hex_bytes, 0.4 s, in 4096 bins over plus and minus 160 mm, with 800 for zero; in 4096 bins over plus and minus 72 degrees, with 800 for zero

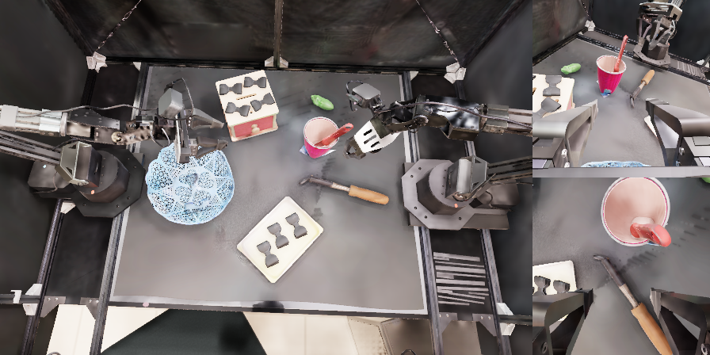R 219 785 349, -38 92 6, 76 27 58, 53. L -104 733 365, 93 34 14, 22 -23 -95, 53. Camera 964, 0 94 33, 100 0 0

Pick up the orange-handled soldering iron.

37C961A287D783255A00098D741CE68144F381E000
